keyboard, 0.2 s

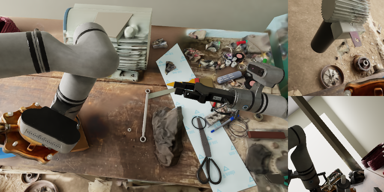R 97 405 255, -98 -8 17, 9 59 80, 37. L -255 474 124, -53 80 -28, -83 -42 38, 11. Camera 648, 0 87 50, 100 0 0

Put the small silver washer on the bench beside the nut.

L> d24 f12 w4 i4 q3 l4 x11
